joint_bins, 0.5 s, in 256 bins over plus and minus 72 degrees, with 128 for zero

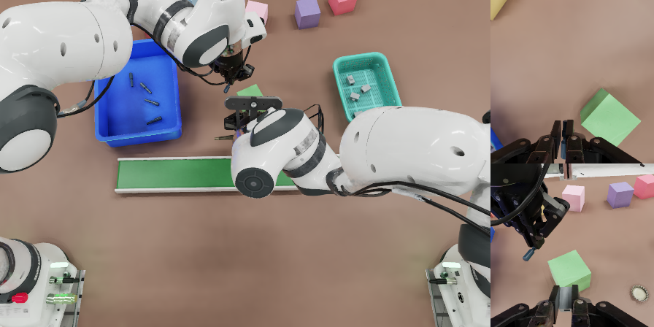R joints 90 28 -28 -119 -69 147 128, 382 -1 119, 74 2 -67, 0 -100 -2, 15. L joints -47 33 2 -99 2 135 -24, 489 57 104, 5 1 -100, -38 -92 -3, 8. Camera -86 0 1038, 34 2 -94, 0 -100 -2

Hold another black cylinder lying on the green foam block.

128 129 128 129 129 128 127 2 121 137 132 137 126 127 100 0
